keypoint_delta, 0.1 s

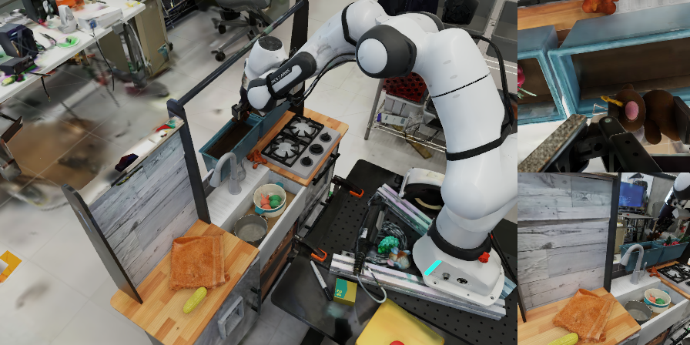R -60 924 1072, -26 94 19, -65 -2 -76, 47. Camera 1267, 0 75 66, 100 0 0

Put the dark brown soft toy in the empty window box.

R492562516476498476526501537
